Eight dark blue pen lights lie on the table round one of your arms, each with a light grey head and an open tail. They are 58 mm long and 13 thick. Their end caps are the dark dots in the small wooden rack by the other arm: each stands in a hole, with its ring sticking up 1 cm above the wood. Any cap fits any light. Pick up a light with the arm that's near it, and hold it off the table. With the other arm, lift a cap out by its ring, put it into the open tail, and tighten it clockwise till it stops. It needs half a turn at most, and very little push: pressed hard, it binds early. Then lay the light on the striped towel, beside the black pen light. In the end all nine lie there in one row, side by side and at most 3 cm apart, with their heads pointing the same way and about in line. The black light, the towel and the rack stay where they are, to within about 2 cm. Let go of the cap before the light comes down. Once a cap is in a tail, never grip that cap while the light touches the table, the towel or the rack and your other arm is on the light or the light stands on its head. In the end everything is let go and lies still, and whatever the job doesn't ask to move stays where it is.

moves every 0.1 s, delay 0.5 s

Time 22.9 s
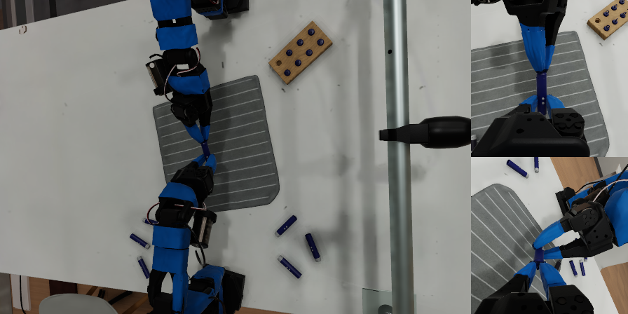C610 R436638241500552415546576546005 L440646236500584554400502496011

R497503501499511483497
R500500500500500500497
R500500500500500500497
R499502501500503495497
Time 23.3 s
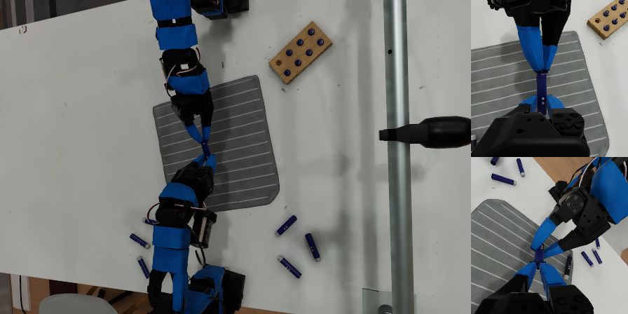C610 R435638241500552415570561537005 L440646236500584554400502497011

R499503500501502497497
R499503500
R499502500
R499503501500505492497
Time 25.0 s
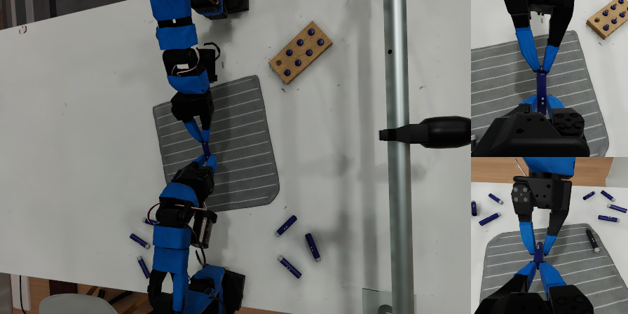C610 R434640242499553415600503501004 L440646236500584554400502497011

R505490516505490512500 L486515481488488496490
R509494508504489510500 L486513486486487496490
R511500505505489509500 L487509489487487496490
R512502503505488509500 L487507490489486496490
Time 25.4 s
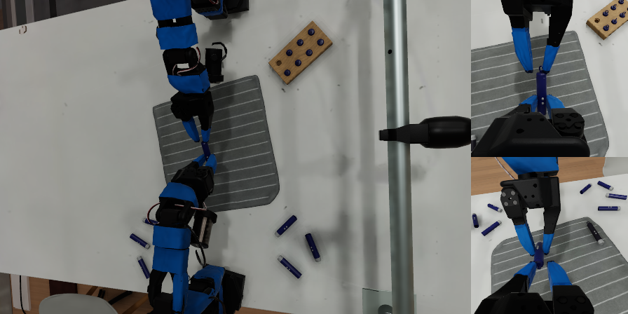C610 R434640243499552415600493495014 L440646236500584555400502496011

R512507504507488509500 L487506491490486496490
R512509503507488509500 L487506491490486496490
R512508503507487509500 L487506490490486496490
R512506504506487509500 L488506490490486496490
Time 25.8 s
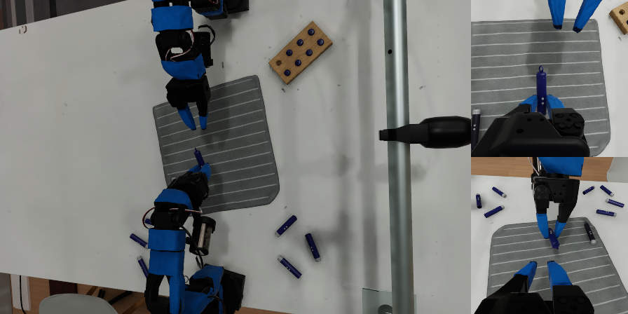C610 R434637248500558419599509506014 L435649231496590544403507479011

R511506504506487509500 L489506490490486496490
R511506504506487509500 L489506489490486496490
R512506504505487508500 L489505489490486496490
R511507505505487508500 L490505488490486496490
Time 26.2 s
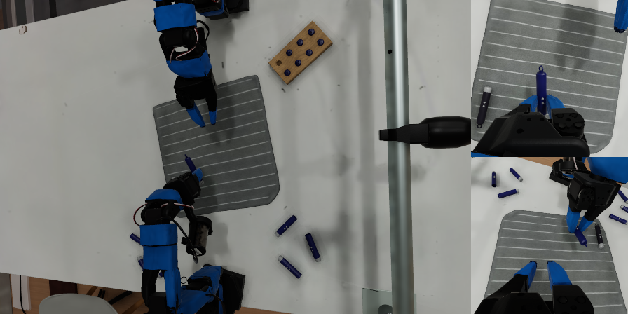C610 R439638250505564423595521523014 L430651227495595532410509458011

R511507505506487509500 L494504493494469495490
R511506505506487508500 L498503497498453494490
R511506505505487508500 L500503497500451494490
R510506506505486508500 L501503496500451494490
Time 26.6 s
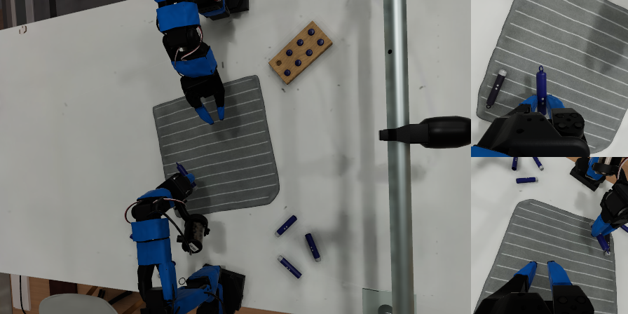C610 R442640251509569428586531541014 L425652224495598519421508439011

R510506506505486509500 L501503496499451494490
R510506506505486508500 L501502498500452494490
R509506506505487508500 L502502498500452494490
R509506506505487508500 L502502498500452494490
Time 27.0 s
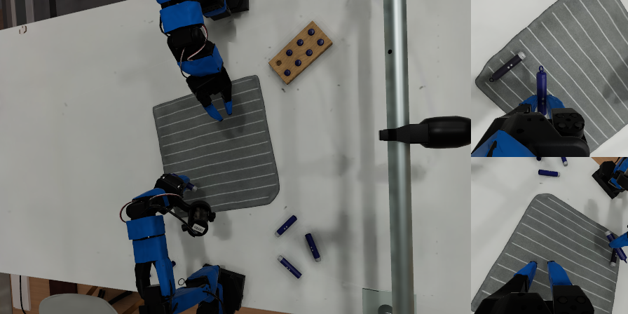C610 R446641253512574434573538557014 L422653222496599513465511407011

R509506506505486508500 L502502498500452494490
R509506506505486508500 L502503498500451494490
R509506507505486507500 L495506496499466496490
R509506507505486507500 L488509495498481498490
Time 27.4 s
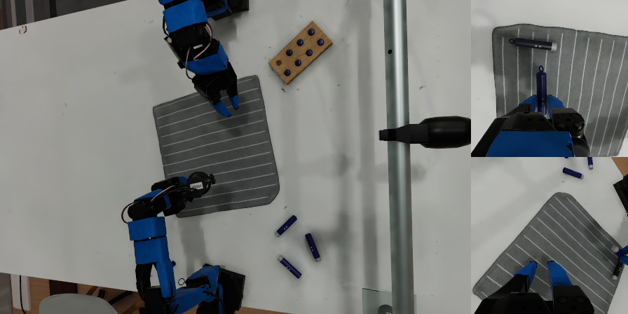C610 R450643256514579440556543571014 L422653221497599512542512410011

R509506507504485507500 L485511492497482498490
R509506507504485507500 L484511489496482498490
R508506507505486507500 L485511488496482498490
R508506507505486507500 L486511488496482497490
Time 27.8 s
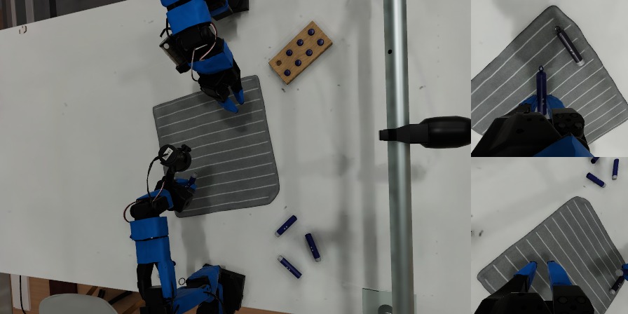C610 R453645258515583447537545581014 L422653221497599512591508460011

R508506507504485507500 L487510488496482497490
R509506507504485507500 L487510487495482497490
R508505506504486506500 L492516490494485497490
R507505506504488505500 L497519494494488497490
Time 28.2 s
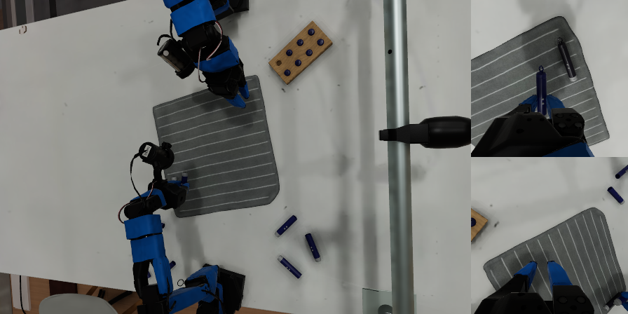C610 R456646260516587454515544588014 L416655219496599511599506486011

R505505505504491504500 L500516496494492497490
R505504505503491504500 L501511497496497498490
R505504505503491504500 L503509498
R505504505503491504500 L504509497498501499490
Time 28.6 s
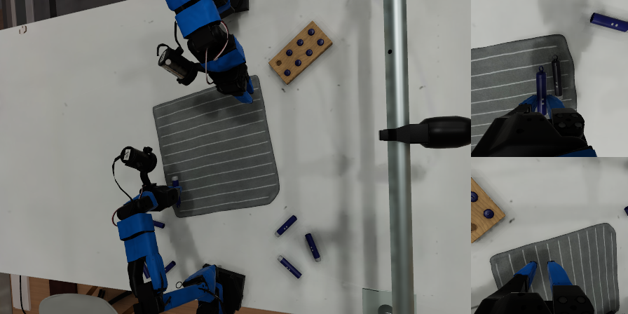C610 R458648263516590460493541591014 L410659215497600506599503512011

R504504504503493503500 L504509495497502498490
R505504505503491504500 L504510495497501498490
R506504506503489504500 L504510496
R505504505503490504500 L503510496497501499490
